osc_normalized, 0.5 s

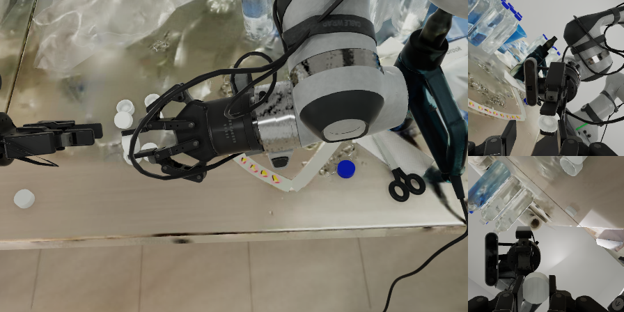R 309 189 152, -1 99 -16, -75 -11 -66, 30. L 325 251 158, 4 -99 -11, -67 -11 74, 47. Camera -17 8 700, 47 7 -88, -3 -99 -10

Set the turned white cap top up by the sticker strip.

[-0.005, -0.124, -0.091, -0.367, 0.115, 0.081, 0.99, 0.344, -0.093, -0.138, 0.379, 0.121, 0.089, -0.07]
